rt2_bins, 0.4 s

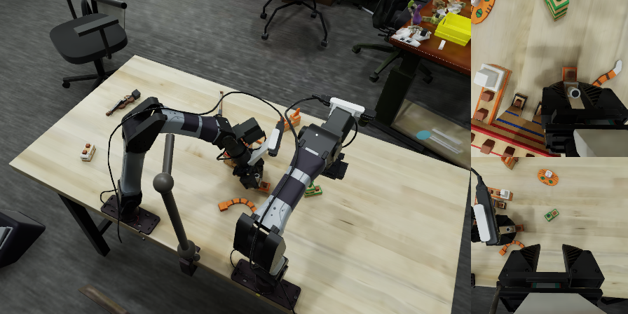R 268 -266 266, 48 5 -88, 6 -100 -3, 51. L 292 -85 49, 11 -48 -87, -98 -19 -2, 31. Camera -382 -345 1064, 56 29 -78, 47 -88 0

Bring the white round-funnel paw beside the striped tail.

0 128 128 128 128 128 128 116 128 128 128 128 128 128 254
